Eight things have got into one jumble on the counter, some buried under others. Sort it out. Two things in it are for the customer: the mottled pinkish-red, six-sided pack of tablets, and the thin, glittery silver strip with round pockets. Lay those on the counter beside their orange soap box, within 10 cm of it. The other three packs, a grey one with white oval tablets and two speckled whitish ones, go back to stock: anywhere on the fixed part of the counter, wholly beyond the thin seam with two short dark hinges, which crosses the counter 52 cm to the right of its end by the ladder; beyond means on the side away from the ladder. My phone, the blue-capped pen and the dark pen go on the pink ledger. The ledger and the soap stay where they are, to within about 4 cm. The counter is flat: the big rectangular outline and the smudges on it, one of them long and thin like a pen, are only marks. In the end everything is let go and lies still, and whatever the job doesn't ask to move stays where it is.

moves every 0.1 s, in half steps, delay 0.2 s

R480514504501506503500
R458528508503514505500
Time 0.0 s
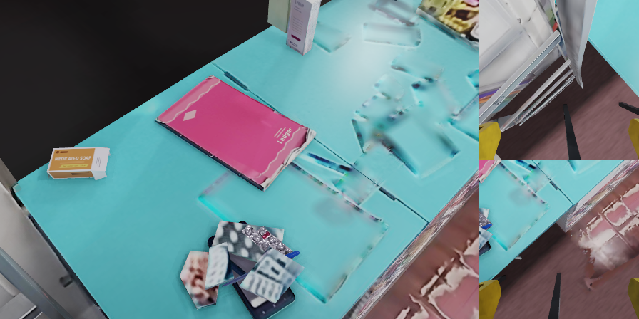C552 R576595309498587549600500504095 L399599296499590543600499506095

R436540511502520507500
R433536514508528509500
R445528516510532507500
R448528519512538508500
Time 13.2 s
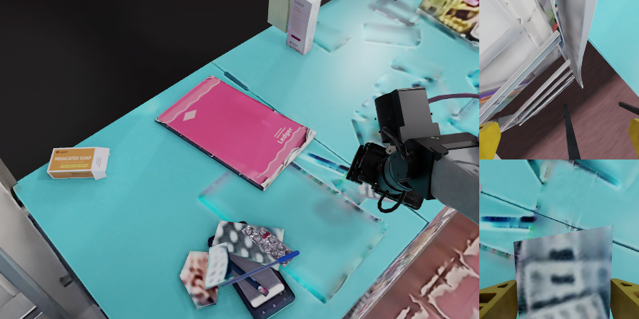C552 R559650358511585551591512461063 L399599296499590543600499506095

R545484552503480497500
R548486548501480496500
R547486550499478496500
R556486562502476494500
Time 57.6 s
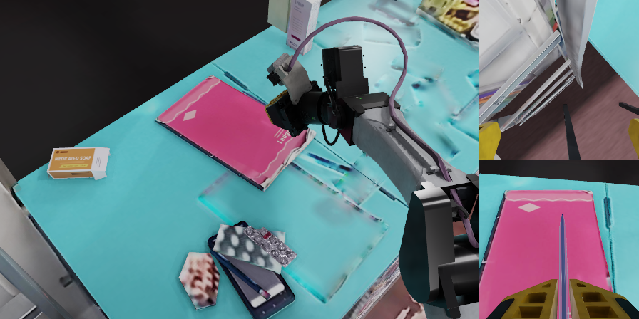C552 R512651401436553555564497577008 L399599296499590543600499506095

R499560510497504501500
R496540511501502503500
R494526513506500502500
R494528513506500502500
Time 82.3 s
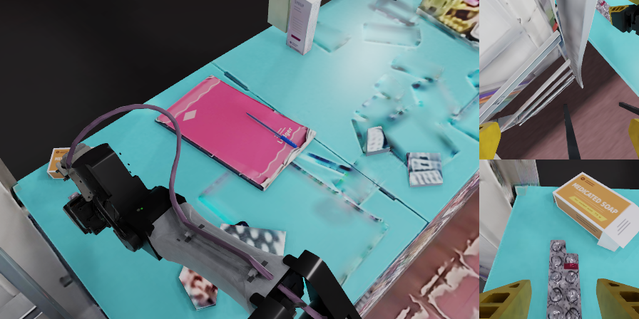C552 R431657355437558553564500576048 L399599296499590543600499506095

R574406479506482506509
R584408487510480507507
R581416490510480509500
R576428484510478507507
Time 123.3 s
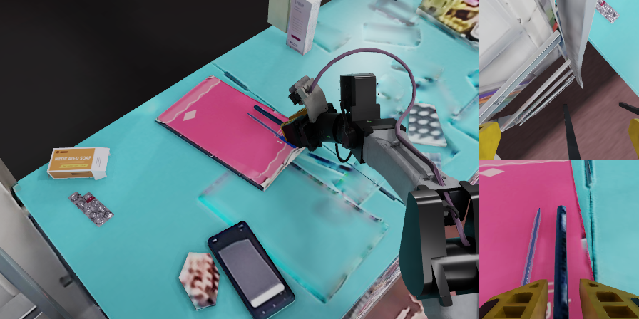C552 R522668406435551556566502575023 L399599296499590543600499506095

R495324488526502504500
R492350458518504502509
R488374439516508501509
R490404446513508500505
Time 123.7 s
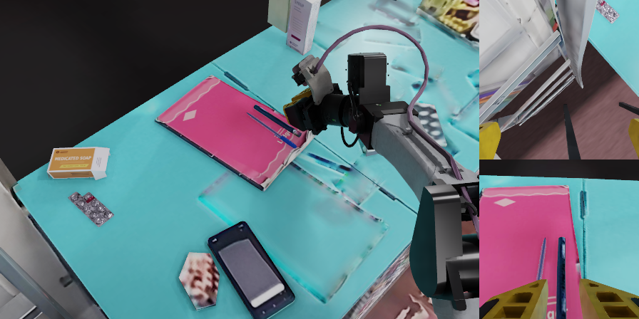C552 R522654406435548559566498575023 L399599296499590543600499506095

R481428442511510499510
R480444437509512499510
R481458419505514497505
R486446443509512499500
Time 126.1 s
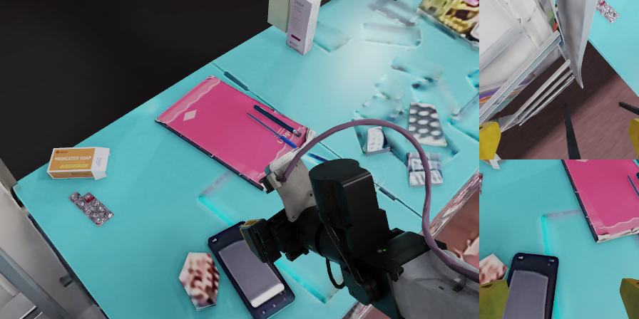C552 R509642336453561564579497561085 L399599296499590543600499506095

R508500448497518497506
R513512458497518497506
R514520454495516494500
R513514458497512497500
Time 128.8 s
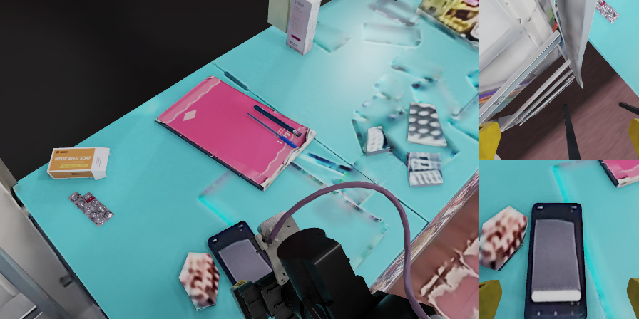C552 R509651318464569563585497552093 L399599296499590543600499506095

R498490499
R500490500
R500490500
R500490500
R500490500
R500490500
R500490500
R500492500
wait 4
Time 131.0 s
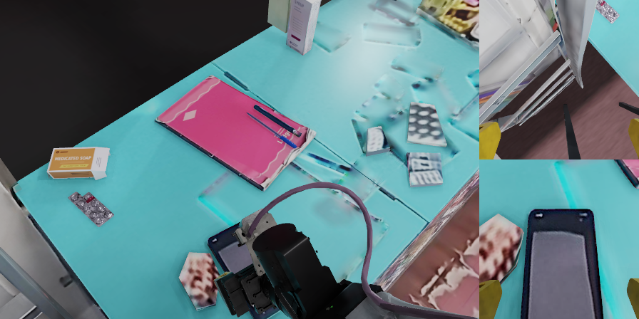C552 R502662325464569563586497552093 L399599296499590543600499506095

R497534503
R500536500
R500534500
R500534500
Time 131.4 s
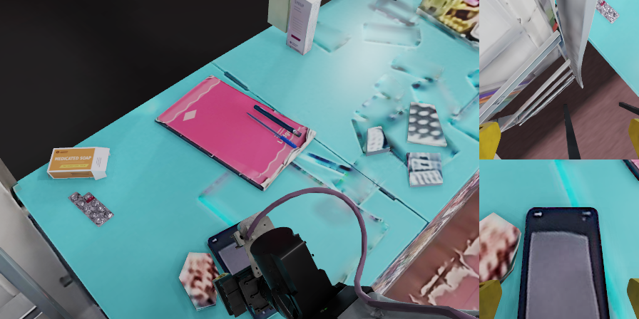C552 R502665326463568564586498552093 L399599296499590543600499506095

R500536500
R500536500
R500534500
R503528499
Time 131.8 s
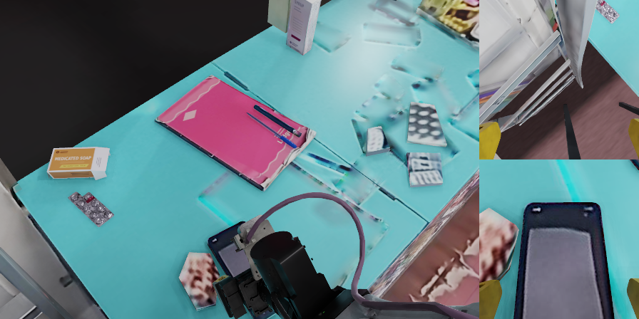C552 R502667326463568564586498552093 L399599296499590543600499506095

R503522499
R503520499
R503520499
R503520499
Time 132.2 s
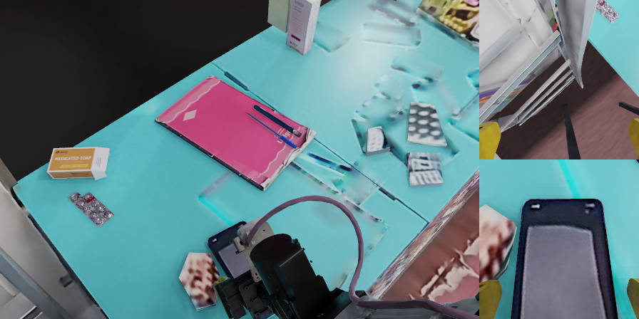C552 R502669327463567564586498552093 L399599296499590543600499506095

R503522497
R503522497
R503522497
R503522497
R503522497
R503520497
R503512499
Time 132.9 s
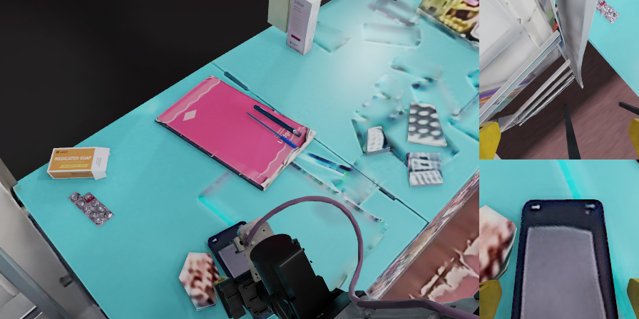C552 R502669327463567564586498552093 L399599296499590543600499506095

R500504500
hold
hold
R500500500500500500492
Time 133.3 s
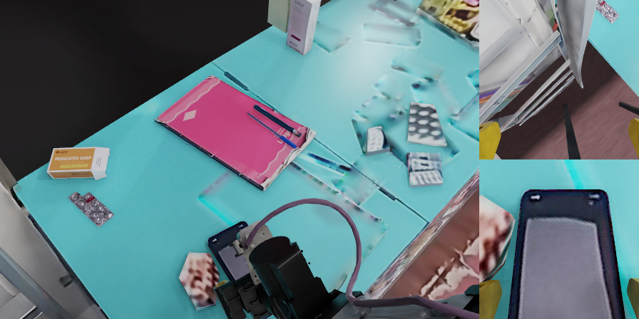C552 R502671326463569563585498552093 L399599296499590543600499506095

R500500500500500500492
R499500502500500500483
R500500500500500500483
R500500500500500500483
R500500500500500500483
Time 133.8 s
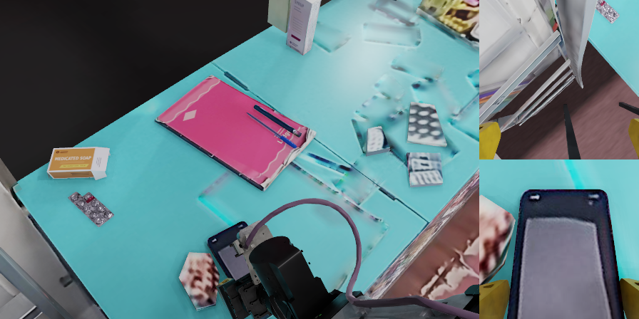C552 R502671326463569563585498552079 L399599296499590543600499506095

R500500500500500500492
R500500500500500500492
R500500500500500500492
hold
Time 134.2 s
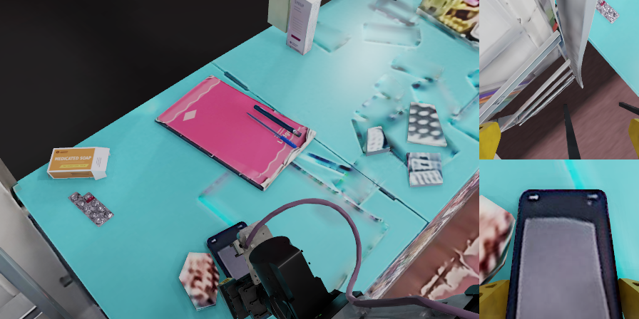C552 R502671326463569563585498552078 L399599296499590543600499506095

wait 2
R496478505503500503490
R493456510508500507490
R486424519513500512490
R481392526518500516490
R476370549523498520490
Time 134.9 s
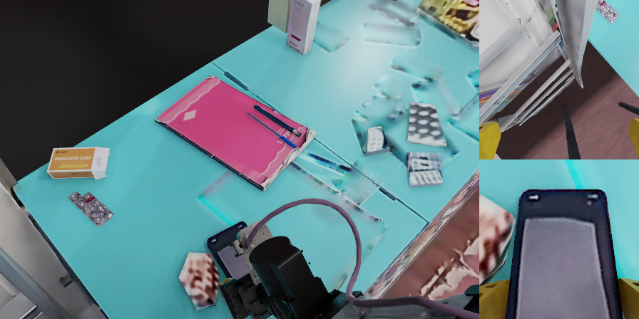C552 R502671326463569563585498552078 L399599296499590543600499506095

R473358573527496521490
R474378597524492516490
R481400601520488510490
R484426591515486505490
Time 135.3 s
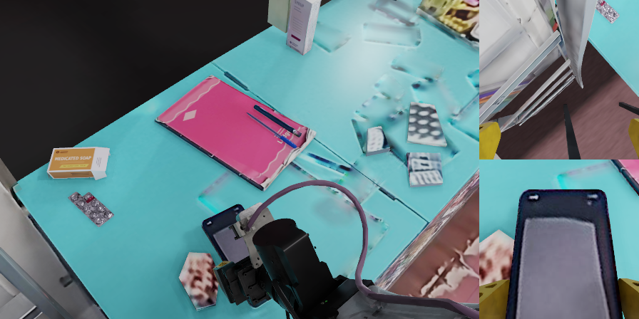C552 R500661331459564565585501552078 L399599296499590543600499506095

R485454588511482499490
R486472584508480496490
R486472590508478496490
R487464569509482499490
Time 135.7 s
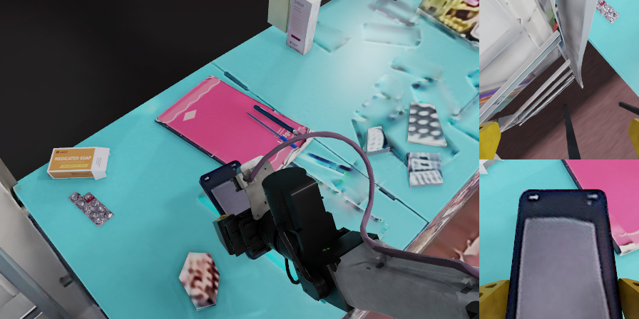C552 R499653346455559567583501555078 L399599296499590543600499506095

R484458570508482500490
R483458574508480500490
R484458591509478499490
R489462570509482499490
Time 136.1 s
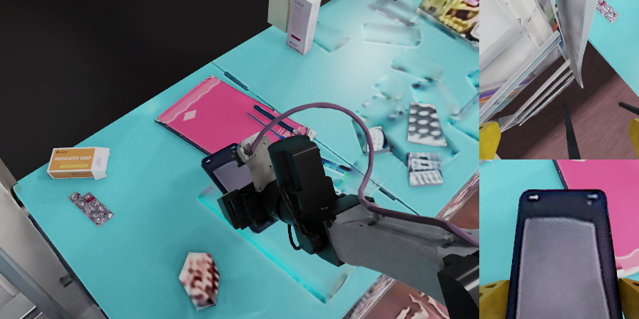C552 R499653358452561563580500560078 L399599296499590543600499506095

R493464569509484499490
R490464570507482498490
R487462588509480499490
R488462565509482499490
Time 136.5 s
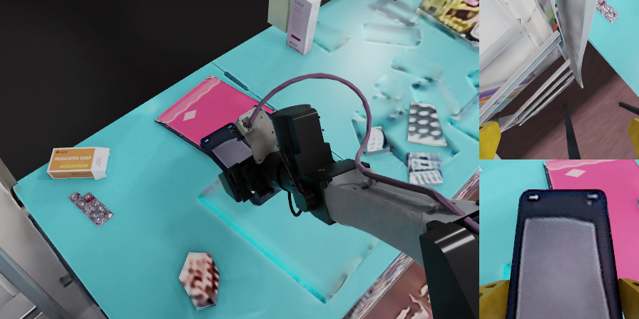C552 R499653370450562560577499564078 L399599296499590543600499506095

R495468563507482498490
R494476567503480497490
R490476572504480499490
R495500561501482498490
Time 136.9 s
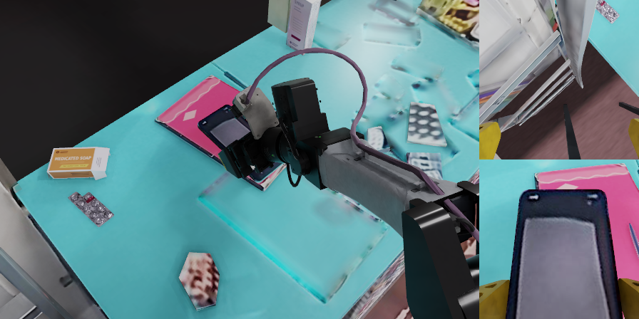C552 R498652380447562558573498568078 L399599296499590543600499506095

R499524544495484494490
R495516523495486496490
R494526505495488496490
R494520492494490498490
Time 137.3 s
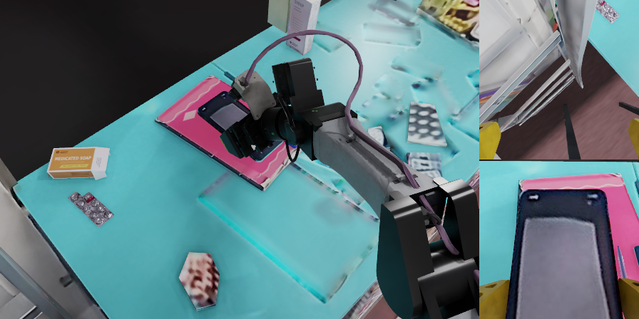C552 R498656393445563555569498572078 L399599296499590543600499506095

R492510498500490500490
R492506504501492503490
R491492508505492504490
R491484510507494504490
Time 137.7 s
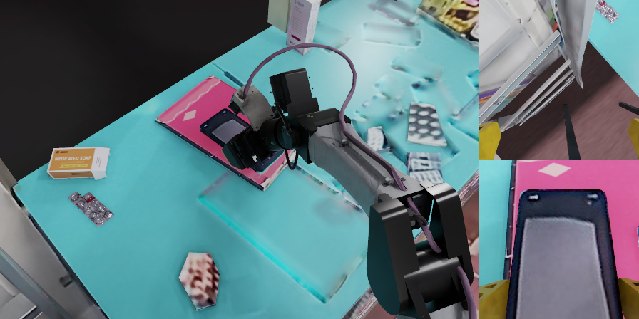C552 R498665392446568549568501574078 L399599296499590543600499506095

R493476510507494504490
R493478510507494504490
R493482510507494504490
R493488508505494504490
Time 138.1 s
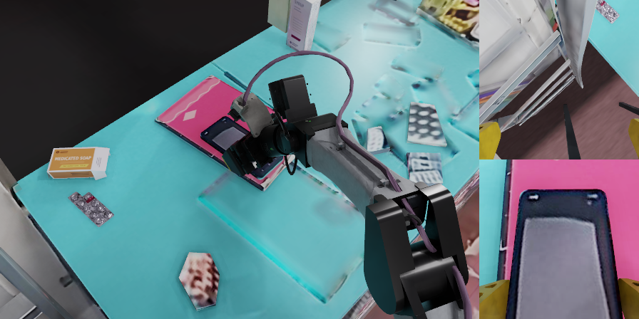C552 R498669391446570547567502574078 L399599296499590543600499506095

R493494508506494502490
R494498506504494501490
R494498505504494501490
R494496505
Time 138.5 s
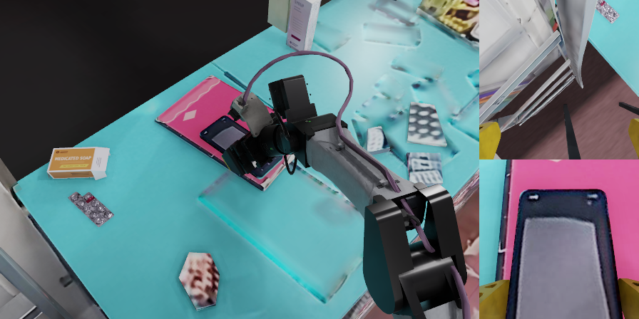C552 R498669392446569547567502574078 L399599296499590543600499506095

R495496503
R495496503
R496496501
R496496501
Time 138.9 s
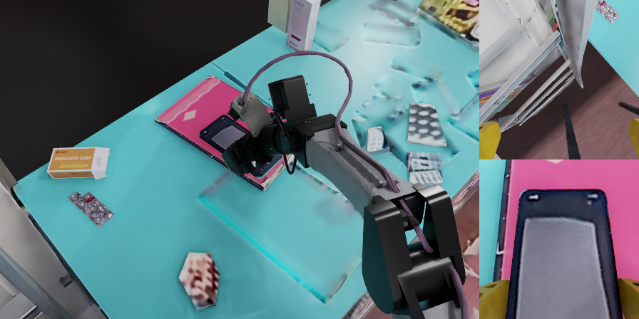C552 R498669392445569547566501575078 L399599296499590543600499506095

R496496501
R496496501
R496496501
R496496501
R496496501
R496496501
R496496501
R496496501
R496496501
R496494501
R496494501
R496494499
R496494499
R496496499
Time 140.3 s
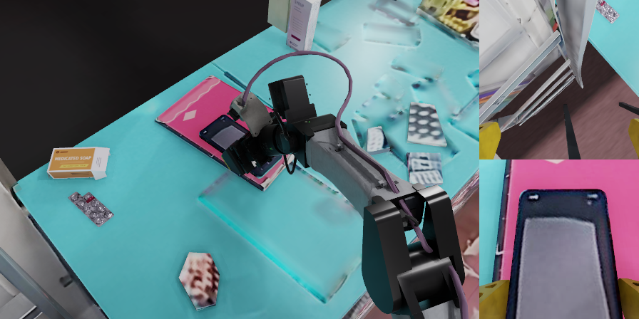C552 R498670392445569547566501575078 L399599296499590543600499506095

R498496499
R496496499
R496496499
R496494499
R498494499
R498494499501498503514
R496496499499498502514
R496496499499498502511
R498496499
R498496499
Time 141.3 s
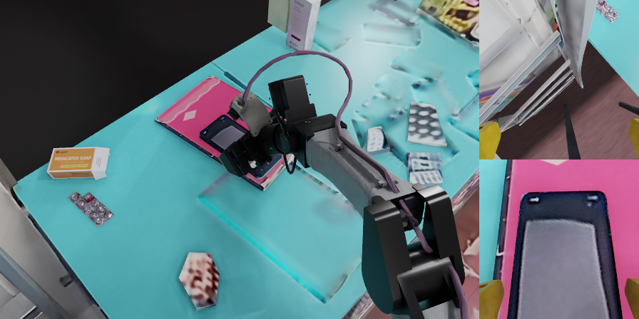C552 R498669392445569547566501575090 L399599296499590543600499506095

hold
R498468499504498501500
R497440501508498502500
R497396503515498505500
R496352505521498507500
R496356505519498506500
R495342494522500509500
R493346481522500509500
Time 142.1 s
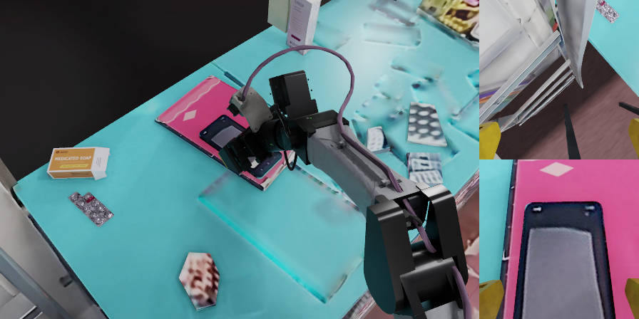C552 R497664393444567549566500575090 L399599296499590543600499506095

R492370451518504508500
R490384438518508510500
R484406443516510509500
R479424441518510510500
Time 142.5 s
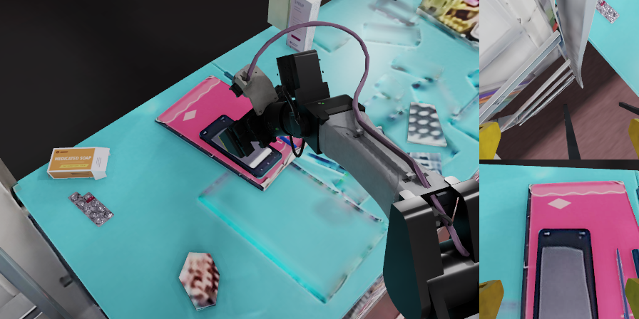C552 R498649389443563553566497575090 L399599296499590543600499506095

R480440437516514509500
R488454425514516509500
R489446448514514509500
R488436450518514510500
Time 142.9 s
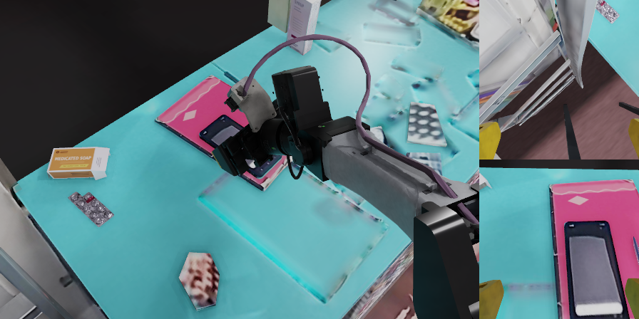C552 R496646376443561555569498573090 L399599296499590543600499506095

R490436446517516512500
R492448426515518511500
R490446445514516509500
R490446446515516511500
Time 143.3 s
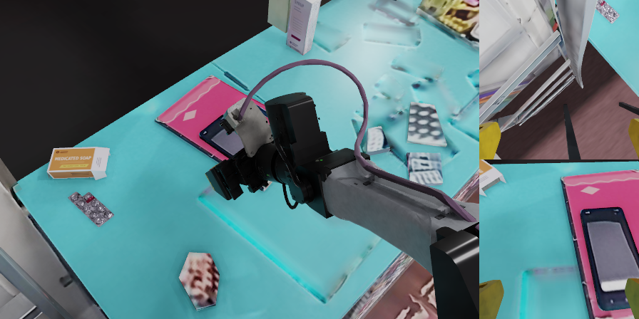C552 R495646364445560558572498569090 L399599296499590543600499506095

R493448443515518511500
R496458425512518510500
R493456441512516510500
R492454445513516511500
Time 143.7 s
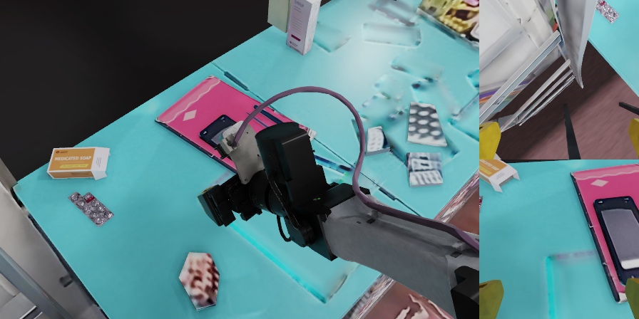C552 R493645353447558562576499565090 L399599296499590543600499506095

R498458441513520511500
R498464426512520510500
R498462441510518509500
R498460445511518512500
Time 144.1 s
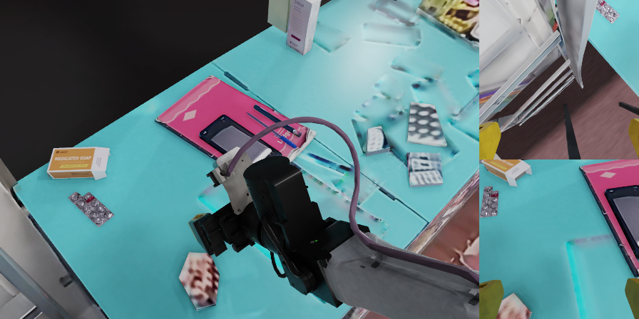C552 R490645341449557565578499562090 L399599296499590543600499506095

R503466442511520512500
R504474428510522509500
R500472446510518509500
R504478461508518509500
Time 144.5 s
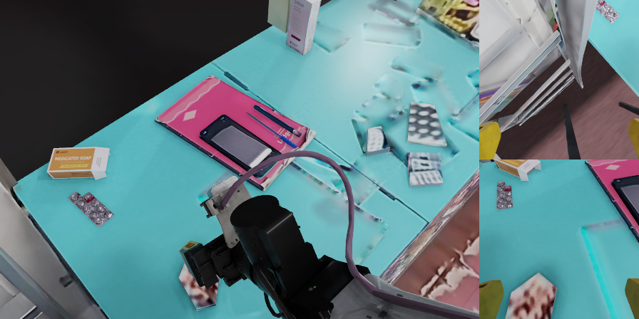C552 R489645329451556567581500559090 L399599296499590543600499506095

R512488474508518507500
R515496471507516504500
R510494469505514504500
R506482481506512506500
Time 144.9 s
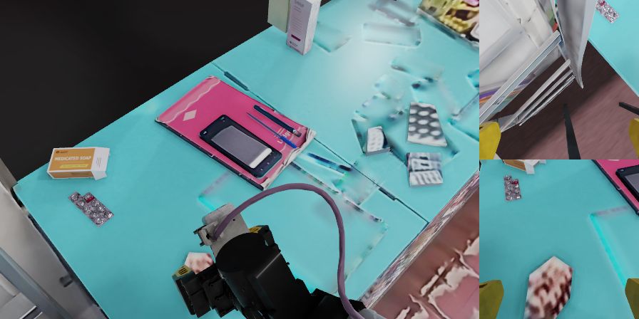C552 R488647321454555569584500555090 L399599296499590543600499506095

R508480494508510507500
R513484498506510506500
R511490497507508504500
R509492497505508504500
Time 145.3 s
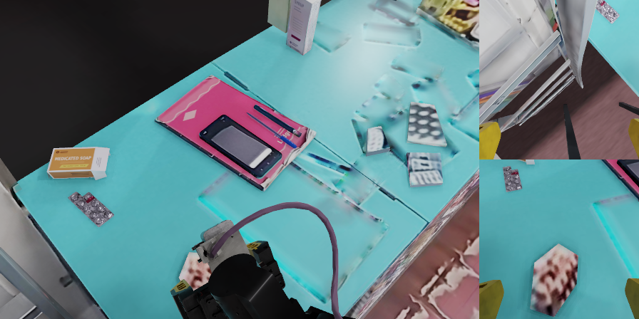C552 R488649317456556570585500553090 L399599296499590543600499506095

R508496496506506502500
R506500494504506501500
R508502494504506501500
R508502496504506501500
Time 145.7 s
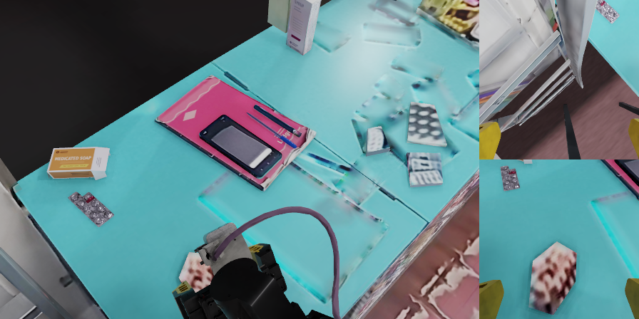C552 R488650317457556571585500552090 L399599296499590543600499506095

R509500499504506499500
R506498500504504499500
R507498498
R507498498
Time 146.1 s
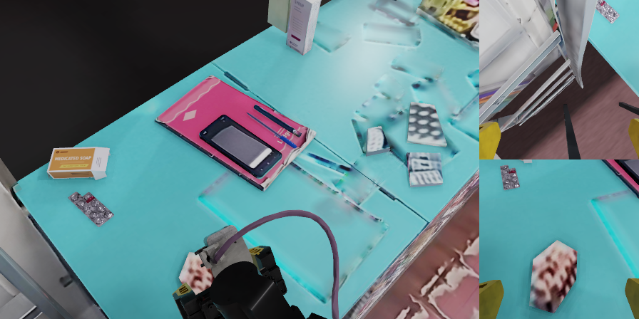C552 R488650316457556571586501552090 L399599296499590543600499506095

R507498498
R507498498
R507498498
R507498498
R507498498
R506498500
R504496501
R502494501
R502494501
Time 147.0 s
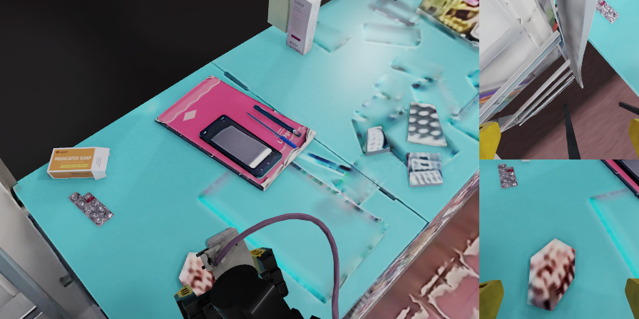C552 R489651316458555572586500551090 L399599296499590543600499506095

R500494500
R500494500
R500494500
R500494500
R500494500
R500496500
R500494500
R500494500
R500496500
R500496500
R500494500
R484512512
R468530523500502500500
R454546534
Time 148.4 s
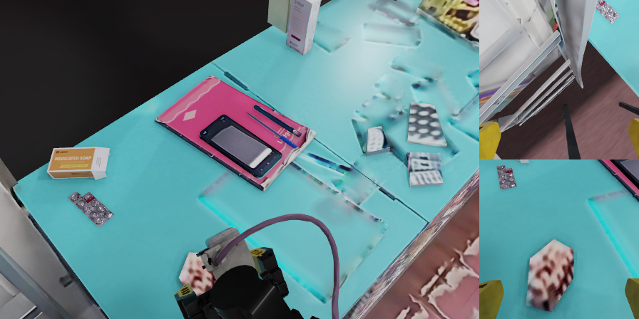C552 R489651316458555572586499550090 L399599296499590543600499506095

R446542540
R456514532504502508500
R470510522505502510500
R483512514505502510500
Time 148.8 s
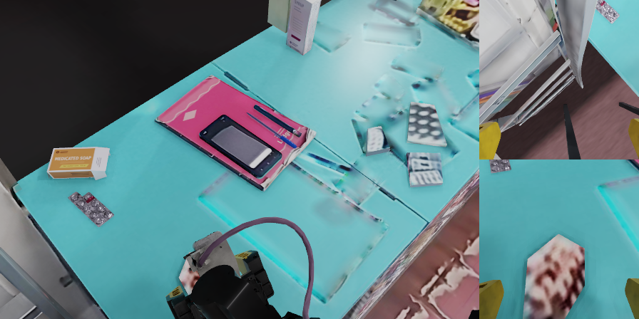C552 R485660319461558571586497550090 L399599296499590543600499506095

R486514510506502508500
R491522508503502505500
R494522505
R497520503
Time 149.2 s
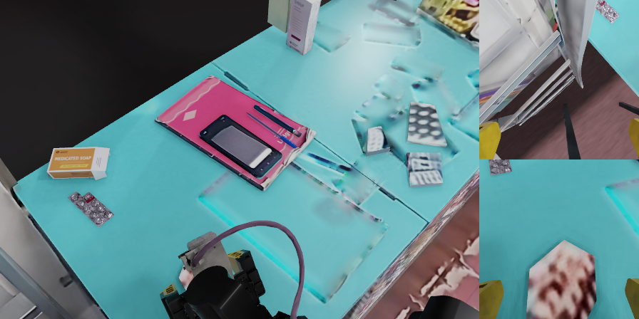C552 R482664322459556572587499550090 L399599296499590543600499506095

R499520502
R500520500
R500520500
R502524501
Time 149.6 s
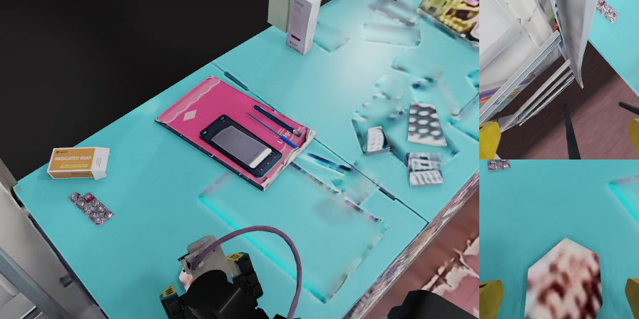C552 R481667322459555573587499550090 L399599296499590543600499506095

R502524501
R502520501
R500514500
R500508500
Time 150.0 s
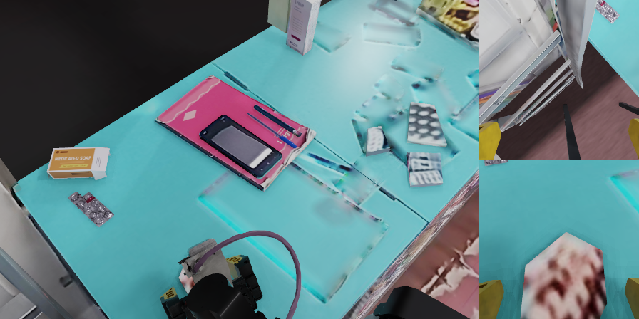C552 R481670322459555573587499550090 L399599296499590543600499506095

R502506501
R503506499
R503508499
R503508499
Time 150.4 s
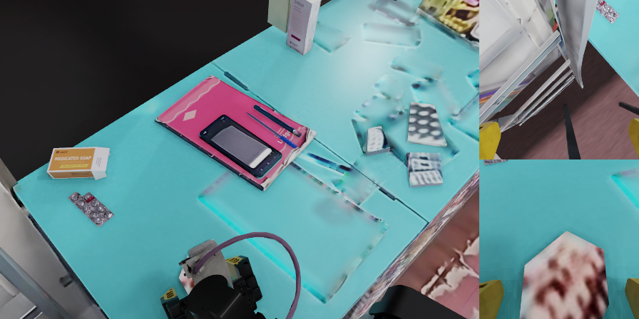C552 R481670322458554573587499550090 L399599296499590543600499506095

R503508499
R503508499
R503508499
R503508499
R503508499
R503508499
R503506499
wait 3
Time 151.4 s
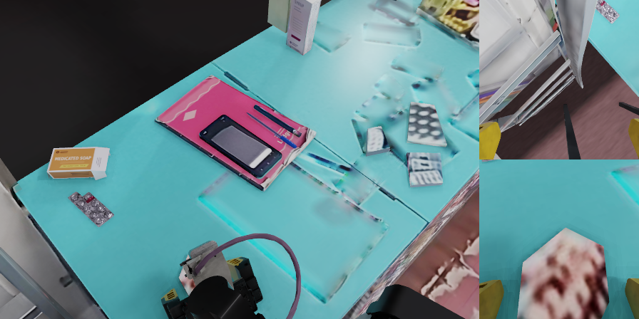C552 R481671322459555573587500549090 L399599296499590543600499506095

R500500500500500500494
R500500500500500500494
R500500500500500500489
R500500500500500500489
R500500500500500500489
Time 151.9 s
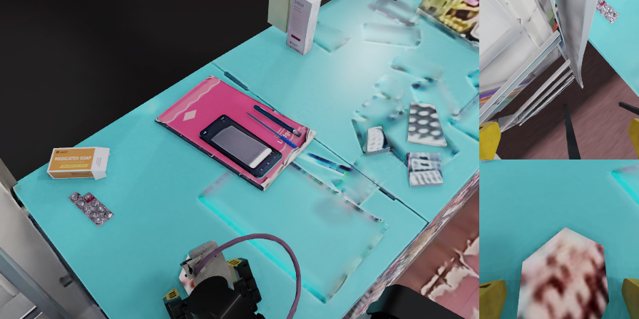C552 R481671322459555573587500549085 L399599296499590543600499506095

R500500500500500500489
R500500500500500500489
R500500500500500500489
R500500500500500500489
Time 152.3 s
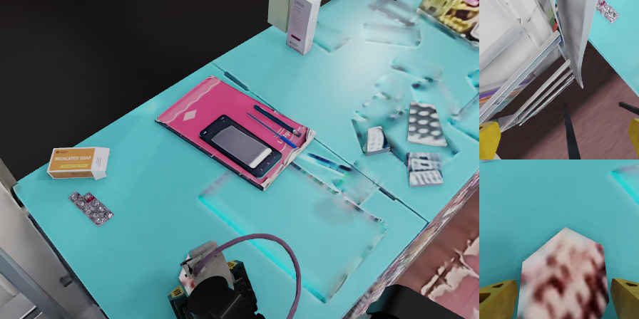C552 R481671322459555573587500549067 L399599296499590543600499506095

R500500500500500500489
R500500500500500500489
R500500500500500500494
R500500500500500500494
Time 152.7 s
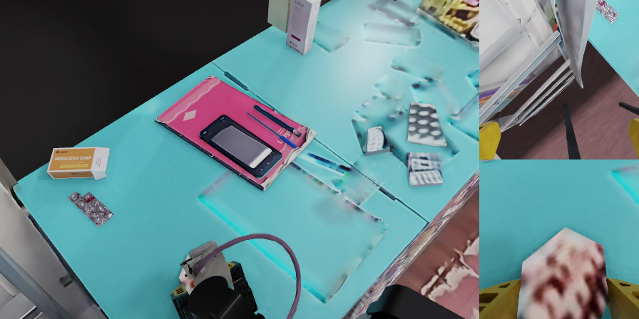C552 R481671322459555573587500549061 L399599296499590543600499506095

R500500500500500500494
R500500500500500500504
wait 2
R495480503503500503500
R491460508506500506500
R483428514509500511500
R475398519514500517500
R463378537517498520500
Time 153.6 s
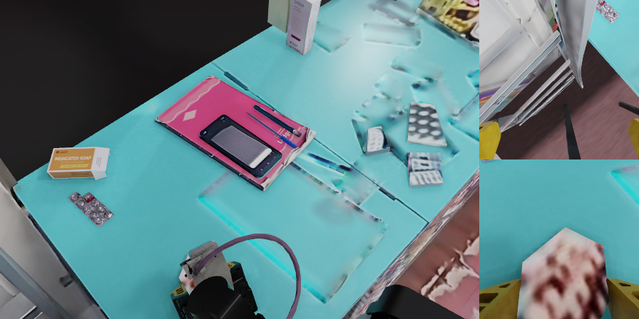C552 R481671322459555573587500549061 L399599296499590543600499506095

R452372552517496520500
R446400567512494514500
R448428572508490507500
R458454567504490501500
